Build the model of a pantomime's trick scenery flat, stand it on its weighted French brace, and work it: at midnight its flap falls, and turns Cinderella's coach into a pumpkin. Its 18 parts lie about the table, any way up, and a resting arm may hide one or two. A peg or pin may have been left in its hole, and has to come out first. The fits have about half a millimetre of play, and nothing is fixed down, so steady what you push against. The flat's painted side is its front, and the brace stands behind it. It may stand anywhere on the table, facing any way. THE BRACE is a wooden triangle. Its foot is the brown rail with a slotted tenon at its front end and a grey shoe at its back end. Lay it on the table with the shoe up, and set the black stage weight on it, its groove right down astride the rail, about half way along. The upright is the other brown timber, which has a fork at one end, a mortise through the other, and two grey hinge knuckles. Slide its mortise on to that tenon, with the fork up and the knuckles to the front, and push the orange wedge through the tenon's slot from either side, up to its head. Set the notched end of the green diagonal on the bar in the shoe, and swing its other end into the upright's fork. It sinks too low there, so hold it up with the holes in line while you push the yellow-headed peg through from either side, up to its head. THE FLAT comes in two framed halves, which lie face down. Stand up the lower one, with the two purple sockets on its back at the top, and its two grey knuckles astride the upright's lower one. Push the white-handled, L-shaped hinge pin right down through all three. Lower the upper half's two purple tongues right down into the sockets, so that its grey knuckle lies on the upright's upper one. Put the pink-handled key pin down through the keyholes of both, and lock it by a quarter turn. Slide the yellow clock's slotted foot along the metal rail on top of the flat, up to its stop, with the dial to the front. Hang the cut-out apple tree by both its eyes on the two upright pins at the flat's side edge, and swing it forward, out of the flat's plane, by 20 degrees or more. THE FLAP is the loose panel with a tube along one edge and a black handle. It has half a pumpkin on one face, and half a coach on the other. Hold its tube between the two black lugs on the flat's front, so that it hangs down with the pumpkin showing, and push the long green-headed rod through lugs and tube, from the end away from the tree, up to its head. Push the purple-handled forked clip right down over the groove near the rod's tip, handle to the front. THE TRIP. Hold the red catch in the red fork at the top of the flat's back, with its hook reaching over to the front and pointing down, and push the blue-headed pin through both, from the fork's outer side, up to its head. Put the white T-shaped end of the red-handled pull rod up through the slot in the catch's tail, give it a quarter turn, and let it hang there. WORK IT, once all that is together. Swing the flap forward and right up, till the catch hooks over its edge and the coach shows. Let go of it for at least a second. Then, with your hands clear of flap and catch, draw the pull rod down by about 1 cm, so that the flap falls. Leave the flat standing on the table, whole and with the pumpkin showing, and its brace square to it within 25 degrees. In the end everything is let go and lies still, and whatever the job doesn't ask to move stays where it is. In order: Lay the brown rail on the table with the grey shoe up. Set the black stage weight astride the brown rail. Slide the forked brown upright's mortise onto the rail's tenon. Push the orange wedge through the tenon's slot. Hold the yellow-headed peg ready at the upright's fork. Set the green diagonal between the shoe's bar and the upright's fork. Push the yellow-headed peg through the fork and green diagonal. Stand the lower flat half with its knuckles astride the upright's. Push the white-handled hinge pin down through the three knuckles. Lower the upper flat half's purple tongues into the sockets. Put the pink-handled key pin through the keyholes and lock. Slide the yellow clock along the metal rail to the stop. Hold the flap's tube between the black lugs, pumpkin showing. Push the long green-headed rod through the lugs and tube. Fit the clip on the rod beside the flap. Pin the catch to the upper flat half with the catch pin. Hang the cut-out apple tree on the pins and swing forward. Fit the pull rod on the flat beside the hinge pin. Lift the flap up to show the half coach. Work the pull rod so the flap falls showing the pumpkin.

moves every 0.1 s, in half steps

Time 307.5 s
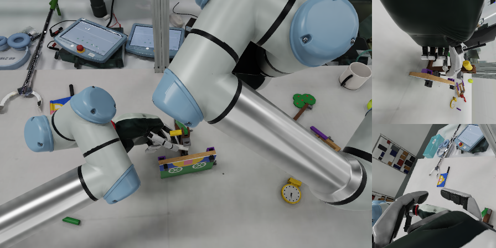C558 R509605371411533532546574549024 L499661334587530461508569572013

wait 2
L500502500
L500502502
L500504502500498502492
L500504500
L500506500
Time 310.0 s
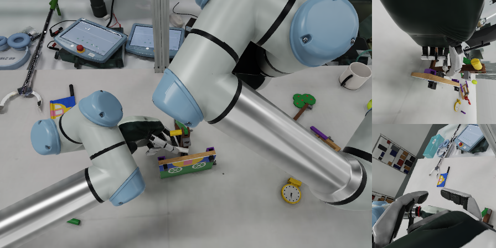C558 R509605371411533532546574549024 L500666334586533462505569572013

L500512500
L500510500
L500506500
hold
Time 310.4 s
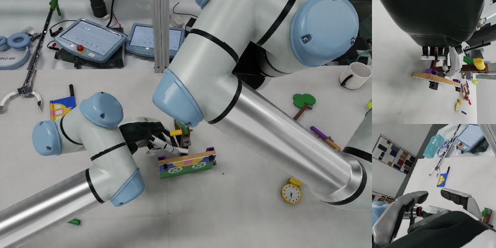C558 R509605371411533532546574549024 L500667334586534462505569572013

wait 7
L500502500
L500506500
L500508500
L498510500
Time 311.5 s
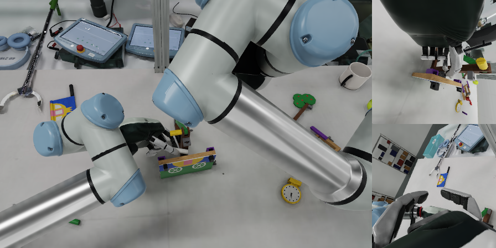C558 R509605371411533532546574549024 L500668334586534462505569572013

L498510500
L498512500502500500492
L498512500
L496512499
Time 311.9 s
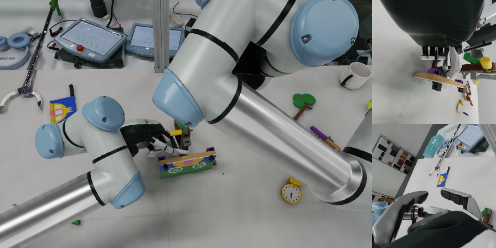C558 R509605371411533532546574549024 L500670334586534462505568573013

L496512499
L496512499
L496514499
L496512499
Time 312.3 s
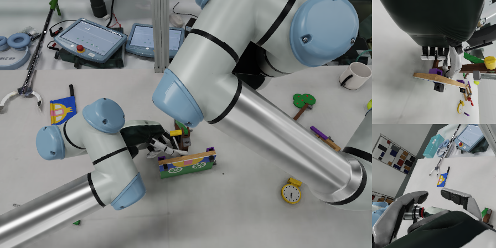C558 R509605371411533532546574549024 L500671334586534462505568573013

L498510500
L498504500
hold
hold
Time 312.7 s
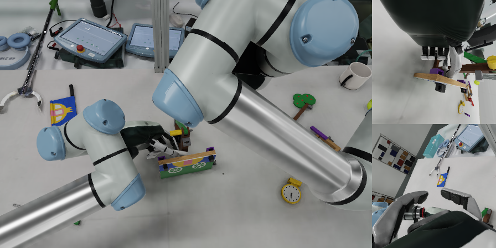C558 R509605371411533532546574549024 L500672334586534462505568573013

hold
hold
L498502500502500500514
L498502500502500500507
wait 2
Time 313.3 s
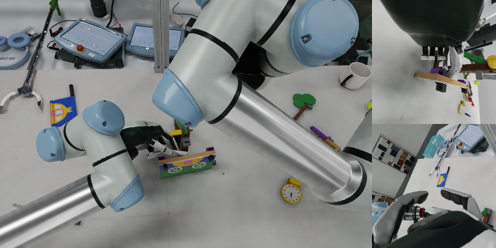C558 R509605371411533532546574549024 L499672334586535463504568573014

hold
hold
L496498501500500500515
L494496501500500500515
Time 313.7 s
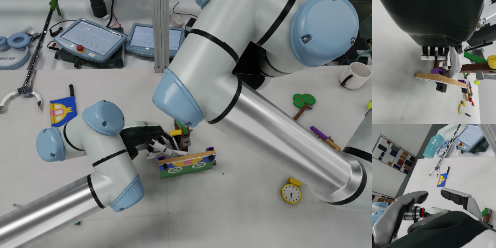C558 R509605371411533532546574549024 L499672334586535463504568573019

L494494501500500500509
L497494503500500500505
L497496503500500500505
L499496504500500500505
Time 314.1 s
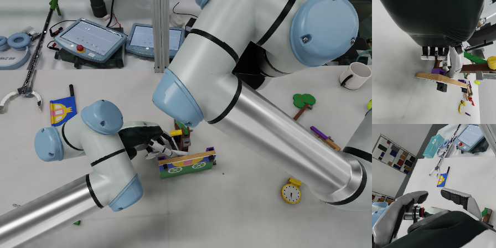C558 R509605371411533532546574549024 L498672334586535462505568573022

L499496504
L499496504
L502496502
L502498502
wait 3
R510512500499500494500 L488494506
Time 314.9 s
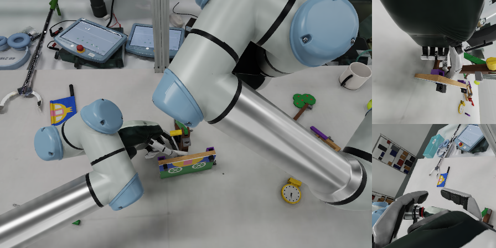C558 R510605371411534532546574549024 L498672334586535462504568573023

R520526502500498490500 L477490509
R542556505498498481500 L462486516
R556576505497498477500 L455486518
R577598503495496468500 L462472532501498494500
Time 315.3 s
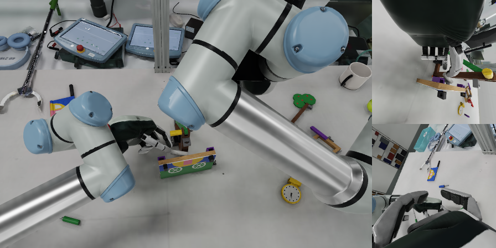C558 R516612372415542531552570549024 L493669337586535462505568573023

R590606502494496464500 L474458543500496490500
R598610500492494461500 L498440555500494482500
R601608496492494461500 L515428559501494478500
R605604491492494461500 L535414555502494472500
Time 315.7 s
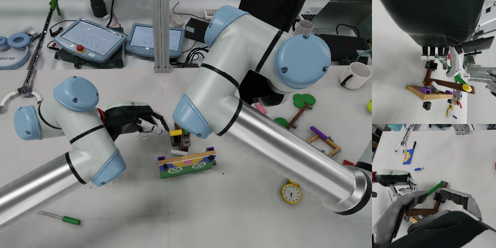C558 R536634372428564526567556548024 L492657347591524466510566574023

R607602488490494461500 L539406552500494471500
R612596485488494460500 L544392549499496467500
R613592481488492460500 L548378550500496465500
R618586478487492460500 L545370545500496463500
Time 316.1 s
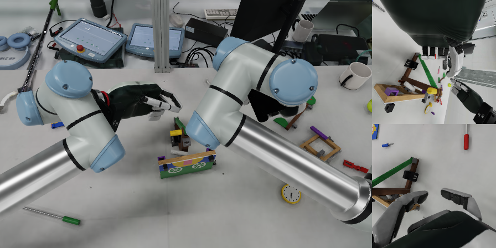C558 R557651369445582518578541548024 L500637356595505469522563575023

R619584474487492460500 L542370542498496463500
R622578470485494460500 L535376535498498465500
R622574468484492462500 L531386527497500469500
R625566465482492461500 L521410517498502475500
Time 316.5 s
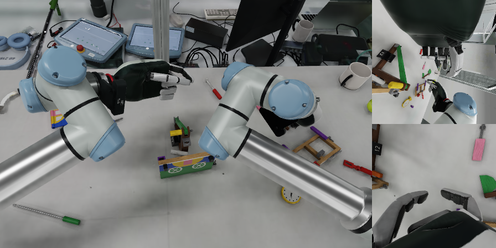C558 R579665364467594508584525549024 L507616363594484470534558574023

R627562463482492461500 L518424512499502479500
R628554459482492461500 L511448507499502485500
R626550459482492463500 L509458504500500490500
R616540459481494465500 L506476501
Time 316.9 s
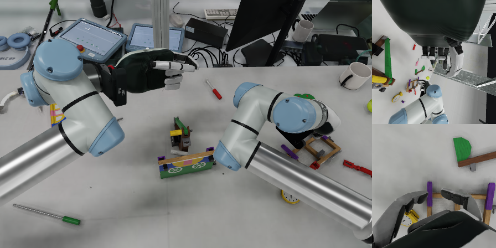C558 R600673358488599497585512551025 L508607364592476469539556573023

R603534462482494469500 L504486501
R578522471487496477500 L502496500
R563516475490496481500
R543510483493498486500
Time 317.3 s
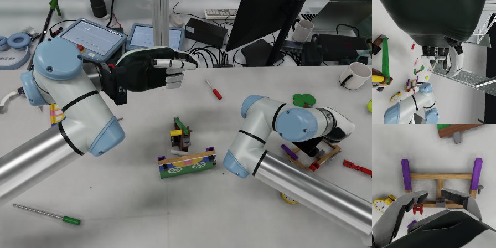C558 R617678352505599487585502552025 L509605364592475469539555574023

R536508486492498488500
R518506492495498495500
R507504495
hold
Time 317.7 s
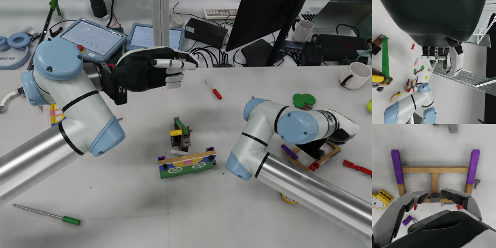C558 R621679351509598485585500553025 L509605364592475469539555574023

hold
hold
R500512500
R502524498
R506536499
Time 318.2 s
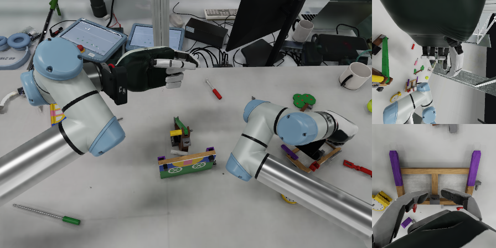C558 R621681351509598485585501553025 L509605364592475469539555574023

R506540499500500498500
R507540497
R505540497
R500530498
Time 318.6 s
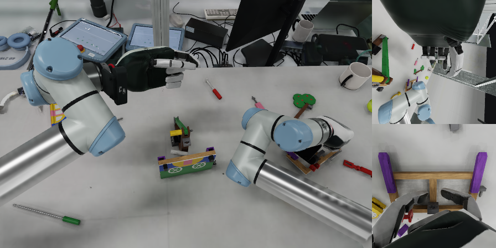C558 R622688350510598485585500553025 L509605364592475469539555574023

R503524497
R498516498
R500514498
R500508500
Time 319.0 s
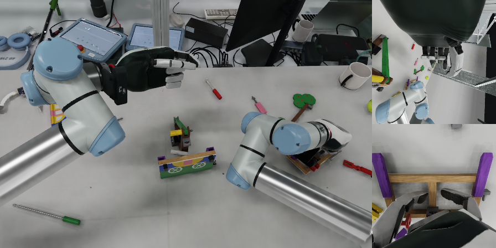C558 R623691350510598485585500553025 L509605364592475469539555574023

hold
hold
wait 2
R498502500500498500494
R500504500500498500494
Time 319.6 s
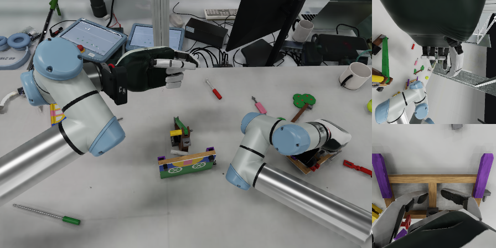C558 R622692350510598485585500553025 L509605364592475469539555574023

R502506500500500500487
R504506499500500500488
R504504499500500500486
R500502500500500500490
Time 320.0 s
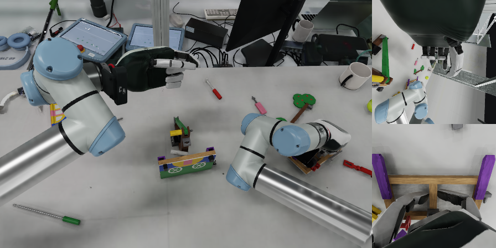C558 R623692350510598485584500554014 L509605364592475469539555574023

R500502500500500500491
R500502500500500500491
R500502498
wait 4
R502484498 L498504502501504494506
